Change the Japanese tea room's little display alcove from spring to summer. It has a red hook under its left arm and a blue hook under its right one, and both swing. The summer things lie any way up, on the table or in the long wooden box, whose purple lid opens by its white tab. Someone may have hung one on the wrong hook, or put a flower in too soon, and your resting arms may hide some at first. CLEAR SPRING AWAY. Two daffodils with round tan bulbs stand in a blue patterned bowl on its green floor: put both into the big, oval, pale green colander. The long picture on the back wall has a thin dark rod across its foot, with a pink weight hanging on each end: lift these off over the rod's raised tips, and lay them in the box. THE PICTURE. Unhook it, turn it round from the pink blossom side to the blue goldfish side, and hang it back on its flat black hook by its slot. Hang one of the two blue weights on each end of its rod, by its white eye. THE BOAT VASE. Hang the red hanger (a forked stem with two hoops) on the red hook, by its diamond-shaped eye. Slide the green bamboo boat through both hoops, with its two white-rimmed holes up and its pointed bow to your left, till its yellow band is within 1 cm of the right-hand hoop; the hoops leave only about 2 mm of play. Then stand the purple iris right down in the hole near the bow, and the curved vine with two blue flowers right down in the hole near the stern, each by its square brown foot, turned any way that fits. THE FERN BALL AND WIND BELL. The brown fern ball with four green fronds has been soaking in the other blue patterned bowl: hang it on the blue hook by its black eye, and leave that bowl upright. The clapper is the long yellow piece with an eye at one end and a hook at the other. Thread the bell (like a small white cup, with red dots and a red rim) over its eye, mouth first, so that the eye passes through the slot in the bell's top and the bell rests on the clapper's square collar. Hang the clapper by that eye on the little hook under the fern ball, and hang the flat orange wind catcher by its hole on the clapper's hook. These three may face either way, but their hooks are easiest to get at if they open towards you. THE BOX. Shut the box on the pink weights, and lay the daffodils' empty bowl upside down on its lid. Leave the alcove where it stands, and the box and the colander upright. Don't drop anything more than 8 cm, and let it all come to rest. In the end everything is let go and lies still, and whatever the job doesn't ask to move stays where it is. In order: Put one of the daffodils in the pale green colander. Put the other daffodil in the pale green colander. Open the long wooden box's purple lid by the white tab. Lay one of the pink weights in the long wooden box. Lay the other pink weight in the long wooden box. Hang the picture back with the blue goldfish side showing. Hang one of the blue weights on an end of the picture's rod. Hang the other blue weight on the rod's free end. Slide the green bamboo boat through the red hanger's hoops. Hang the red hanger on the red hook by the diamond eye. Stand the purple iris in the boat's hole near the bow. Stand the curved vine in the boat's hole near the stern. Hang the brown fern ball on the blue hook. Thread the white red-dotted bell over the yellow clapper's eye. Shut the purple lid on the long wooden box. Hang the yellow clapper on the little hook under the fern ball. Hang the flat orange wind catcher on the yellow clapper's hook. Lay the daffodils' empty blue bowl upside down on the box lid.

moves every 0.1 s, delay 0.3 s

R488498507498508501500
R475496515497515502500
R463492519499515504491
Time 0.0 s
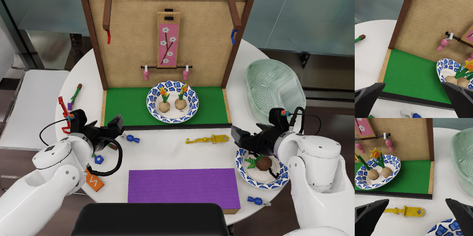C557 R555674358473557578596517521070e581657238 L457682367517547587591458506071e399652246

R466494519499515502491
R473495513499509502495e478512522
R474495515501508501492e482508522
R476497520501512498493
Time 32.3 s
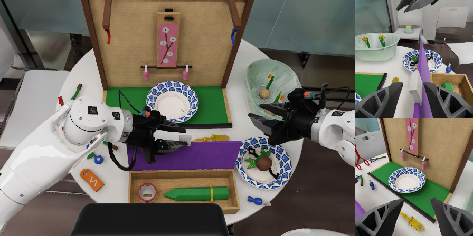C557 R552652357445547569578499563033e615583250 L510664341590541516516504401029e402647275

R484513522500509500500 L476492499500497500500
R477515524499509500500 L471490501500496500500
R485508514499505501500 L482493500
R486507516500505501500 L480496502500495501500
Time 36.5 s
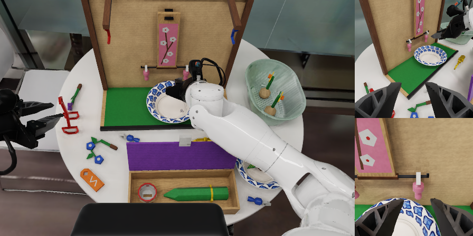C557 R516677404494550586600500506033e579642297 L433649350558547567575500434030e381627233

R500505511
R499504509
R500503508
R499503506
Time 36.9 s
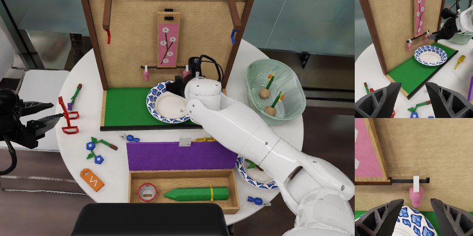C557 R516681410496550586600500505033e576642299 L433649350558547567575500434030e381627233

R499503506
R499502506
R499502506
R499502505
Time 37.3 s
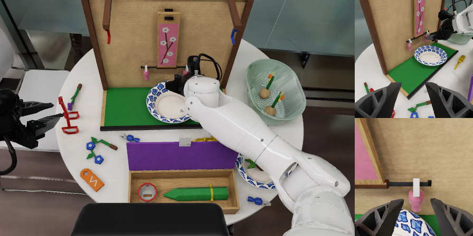C557 R516683412496550586600499505033e574642301 L433649350558547567575500434030e381627233

R499500503
hold
R499499500500500501468
R499499500500500500468
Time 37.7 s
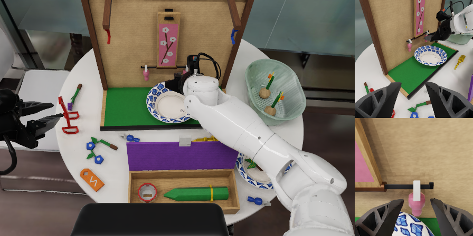C557 R516684414496550586600499505033e573641302 L433649350558547567575500434030e381627233

R499499500500500500482
R499499500500500500483
R500499500500500500483
hold
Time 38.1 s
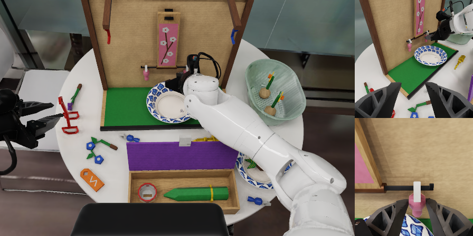C557 R516683414496550586600500505019e573641302 L433649350558547567575500434030e381627233

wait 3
R500496500
R500492500
R500493500
R500496500
R504499500
R508499501
R510499501
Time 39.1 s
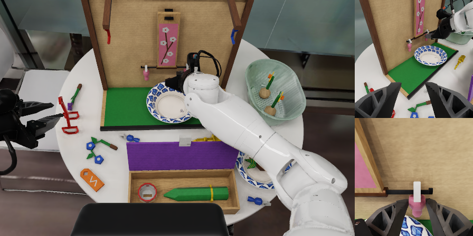C557 R516681414496550586600500505019e573641302 L433649350558547567575500434030e381627233

R510499500
R506500499
R505500499
R505500500
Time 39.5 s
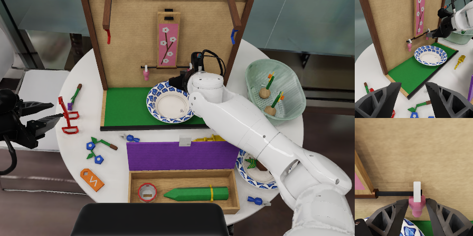C557 R519681415496550586600500505019e575640301 L433649350558547567575500434030e381627233

R507500500
R506501500
R506501500
R506500500
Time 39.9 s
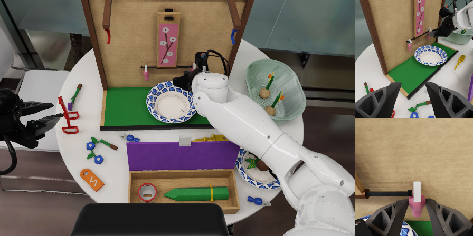C557 R522681415496550586600499505019e577640300 L433649350558547567575500434030e381627233

R504500499
hold
hold
hold
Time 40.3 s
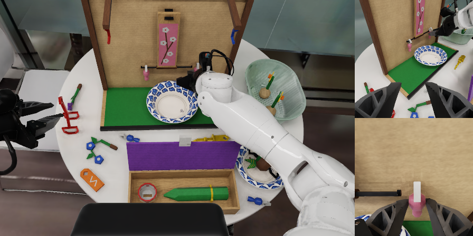C557 R524681415496550586600499504019e578639300 L433649350558547567575500434030e381627233

hold
R500495486495500502490
R499489472491500504490
R498483469491500504490
R498484468490500504490
R499484468490501504490
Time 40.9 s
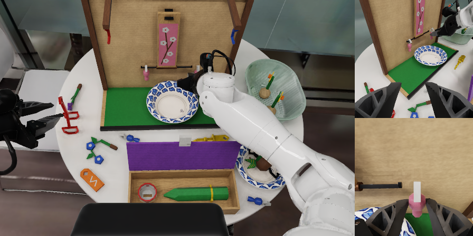C557 R524679409495557582600503504019e581639298 L433649350558547567575500434030e381627233

R500484468491501504490
R499485468491500504490e507502490
R501485468491500504490e508501490
R500485469492500505490
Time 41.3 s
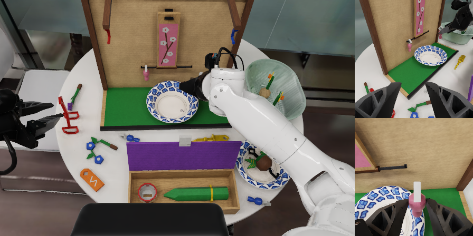C557 R524674395492569572600509502019e585639294 L433649350558547567575500434030e381627233

R502485469492500505490
R502486468491501505490
R503485468492501504490
R503486468492500505490e522478492
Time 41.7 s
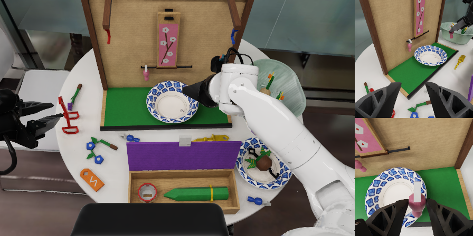C557 R525668381487578562599516500019e590637291 L433649350558547567575500434030e381627233

R504487468492501506490e525473491
R506486469493501505490
R503488467493501505490
R504489467492502506490
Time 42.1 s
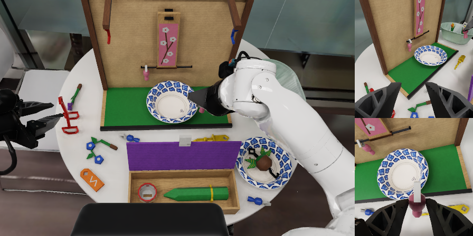C557 R526663366481584551597524496019e597632287 L433649350558547567575500434030e381627233

R504491466492501507490e522471480
R504494467493503508490e523467475
R503498466492504508490
R500501470493503507490
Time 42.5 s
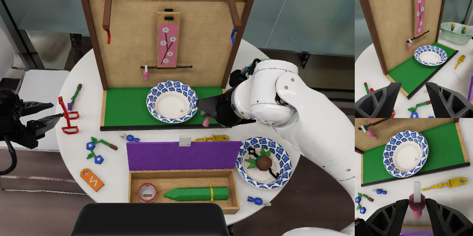C557 R527658352473587540594533492019e605623280 L433649350558547567575500434030e381627233

R496508474494505508490
R490515472492508510490
R493512480494506506490
R490515486495506505490
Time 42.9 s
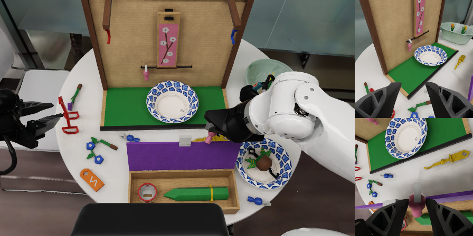C557 R526659340464587533588544482019e612613271 L433649350558547567575500434030e381627233

R483522487494509507490
R485522487494507506490
R482521489494507505490
R479525492494510505490
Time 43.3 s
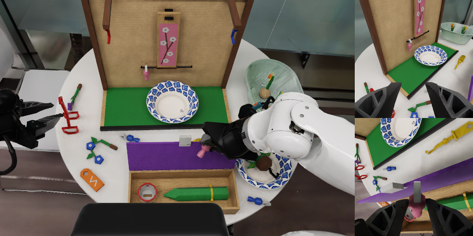C557 R522666333459586530580550468019e613612267 L433649350558547567575500434030e381627233

R478523491495509505490
R478523492495509504490
R477524493494509504490
R479523493494509504490
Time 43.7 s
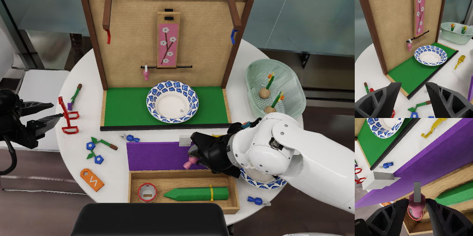C557 R514675329457585529572552454019e611619268 L433649350558547567575500434030e381627233

R488515497497506502490e491520498
R490512497497504502490e491518498
R490512500497505502490
R490512499497505502490
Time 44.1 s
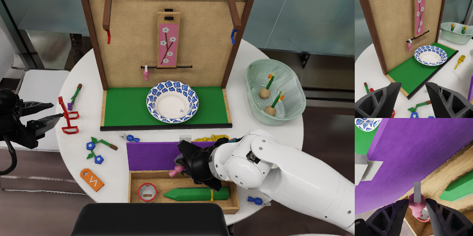C557 R506683326456585529563552443019e607629269 L433649350558547567575500434030e381627233

R492510498498504501490
R494509499498503501490
R494507499498503501490
R496506500499503500490
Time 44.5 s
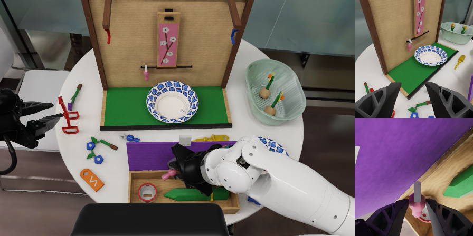C557 R502687326456585529558552437019e604634269 L433649350558547567575500434030e381627233

R496506499
R496507499499502500490
R496507499498503501490
R497504500
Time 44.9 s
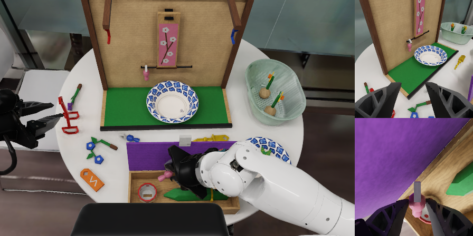C557 R500689326456585529556551435019e602637269 L433649350558547567575500434030e381627233

R499502500
hold
hold
hold
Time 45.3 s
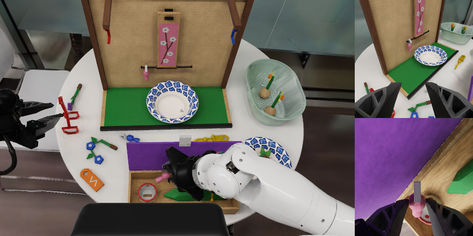C557 R499690326456585529554551433019e601639269 L433649350558547567575500434030e381627233

hold
R501510501
R501519501
R500521499
R500517499
R500514499
R500508499
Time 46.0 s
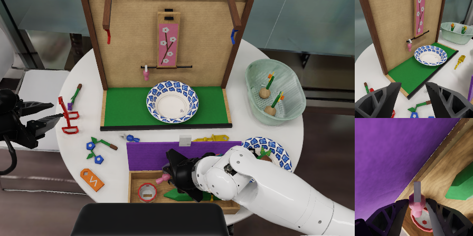C557 R499696326456585529554551432019e600640268 L433649350558547567575500434030e381627233

R500506499
R500506501
R500508500
R500507500
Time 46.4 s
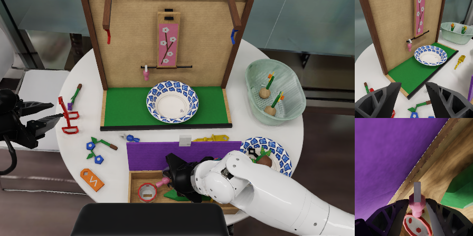C557 R499700326456585529554551432019e599641267 L433649350558547567575500434030e381627233

R500507499
R500507500
R499505500
R500502500500500500514
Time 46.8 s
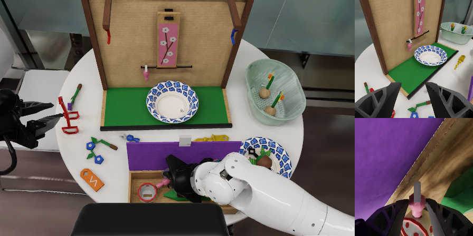C557 R499702326456585529554551432019e599641267 L433649350558547567575500434030e381627233

R500501500500500500511
R500500500500500500507
hold
hold
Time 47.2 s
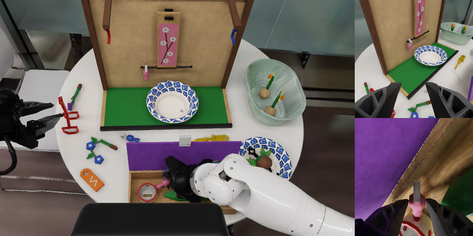C557 R499704325456585528554550432028e599642267 L433649350558547567575500434030e381627233

hold
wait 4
R505488497 L508507509502499498500
R510475494 L517515518504497497500
R511470491 L522520519504497496500
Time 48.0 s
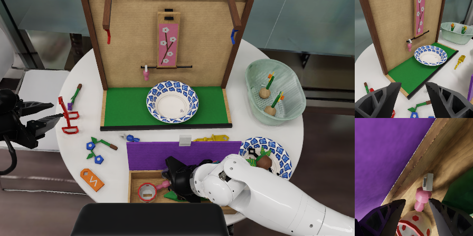C557 R499704325456585528554550432028e600640267 L433649350558547567575500434030e381628234

R511472495502496499500 L523519520504498496500
R512473499504494499500 L522520521504498496500
R512474502504494499500 L522519520505497496500
R513479503506492499500 L522519520505497496500
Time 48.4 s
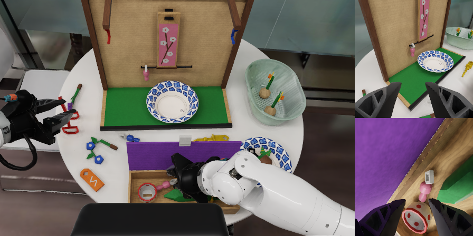C557 R504693324456585529555551434028e604634266 L440656359557539572578501438030e383632238

R516484505508490498500 L523519520504498496500
R517487505507490498500 L521519521504498496500
R516487504507490498500 L522519521505497496500
R517487505508490498500 L522519521505497496500
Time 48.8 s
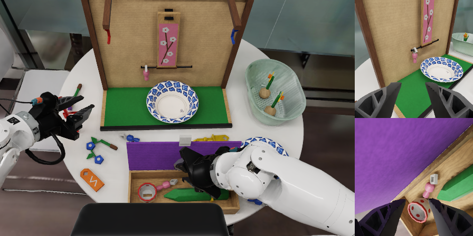C557 R510684326454583531563555445028e610624265 L449663368555531578581502442030e388640244

R516488505508490498500 L522519520504497495500
R517489504508491497500 L521519521504497496500
R517489504508492497500 L522520522504497496500
R516489503508491497500 L521519521504497496500
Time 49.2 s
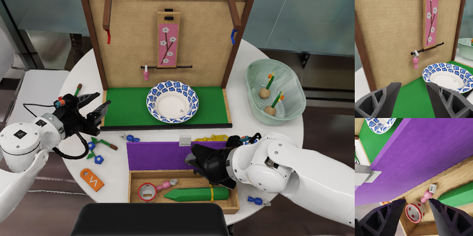C557 R516678328451580534571560463028e614613263 L457670377553521582584502446030e396649251

R515489502508491498500 L521519521504497496500
R516489502508492497500 L521519522505497496500
R516491503508492497500 L520520521505497496500
R514490503509492497500 L520521521504497497500
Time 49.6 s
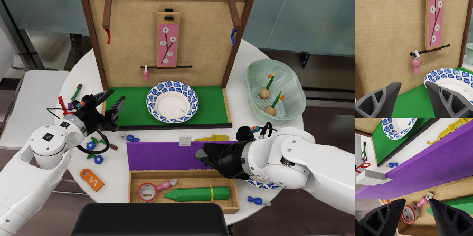C557 R522673330448577538576562480028e616600260 L465678387550512586586501450030e407656258

R516491503509493497500 L521521522504497497500
R515491501509493497500 L521519521504497496500
R517490502511492496500e494465495 L512513512502498498500
R519487503513491495500 L503505504
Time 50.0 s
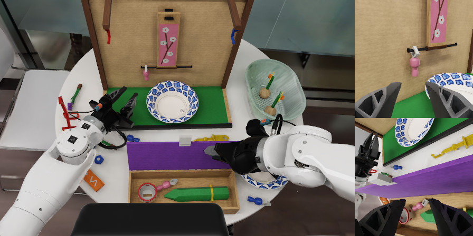C557 R528668332446573542580560498028e615587258 L474685396546502589589501454030e417660265

R520488503514491494500
R519489505515492494500
R518489505515492494500
R518489505515492494500
